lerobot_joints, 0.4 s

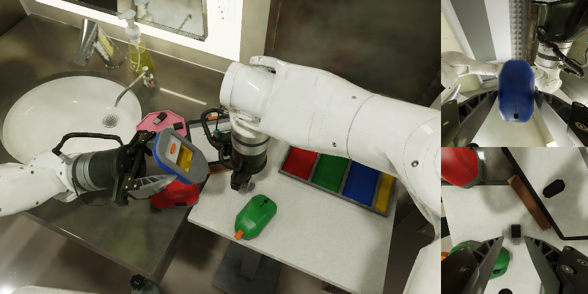R joints 23 -72 -36 -81 68 57 45, 458 -57 38, 0 0 -100, 96 -27 0, 32. L joints 6 -27 32 -93 65 47 78, 359 63 250, 0 -90 44, 100 0 0, 62. Camera 85 -56 705, 56 8 -83, 15 -99 0
{"right_j1.pos": 22.9, "right_j2.pos": -72.3, "right_j3.pos": -36.4, "right_j4.pos": -81.4, "right_j5.pos": 68.4, "right_j6.pos": 57.5, "right_j7.pos": 44.9, "right_grip.pos": 37, "left_j1.pos": 6.4, "left_j2.pos": -27.0, "left_j3.pos": 31.6, "left_j4.pos": -93.0, "left_j5.pos": 65.2, "left_j6.pos": 47.5, "left_j7.pos": 77.8, "left_grip.pos": 72}

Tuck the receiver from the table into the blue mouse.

{"right_j1.pos": 22.1, "right_j2.pos": -72.5, "right_j3.pos": -36.8, "right_j4.pos": -80.9, "right_j5.pos": 67.9, "right_j6.pos": 56.4, "right_j7.pos": 44.8, "right_grip.pos": 38, "left_j1.pos": 6.4, "left_j2.pos": -27.0, "left_j3.pos": 31.6, "left_j4.pos": -93.0, "left_j5.pos": 65.2, "left_j6.pos": 47.5, "left_j7.pos": 77.8, "left_grip.pos": 24}
